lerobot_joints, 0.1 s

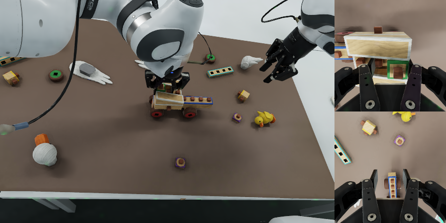R joints -6 -14 0 -124 12 109 81, 481 -404 231, -1 18 -98, -100 0 1, 47. L joints -24 26 -34 -93 18 115 118, 457 -81 121, 3 1 -100, -6 100 1, 55. Camera 8 11 714, 52 -15 -84, -2 -99 16
{"right_j1.pos": -6.4, "right_j2.pos": -13.6, "right_j3.pos": 0.5, "right_j4.pos": -124.3, "right_j5.pos": 11.9, "right_j6.pos": 109.4, "right_j7.pos": 80.5, "right_grip.pos": 54, "left_j1.pos": -23.8, "left_j2.pos": 26.5, "left_j3.pos": -33.6, "left_j4.pos": -93.4, "left_j5.pos": 17.7, "left_j6.pos": 115.3, "left_j7.pos": 118.3, "left_grip.pos": 62}

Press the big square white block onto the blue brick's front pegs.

{"right_j1.pos": -6.4, "right_j2.pos": -13.6, "right_j3.pos": 0.5, "right_j4.pos": -124.3, "right_j5.pos": 11.9, "right_j6.pos": 109.4, "right_j7.pos": 80.5, "right_grip.pos": 54, "left_j1.pos": -24.2, "left_j2.pos": 28.7, "left_j3.pos": -32.9, "left_j4.pos": -94.9, "left_j5.pos": 18.7, "left_j6.pos": 117.1, "left_j7.pos": 118.1, "left_grip.pos": 17}
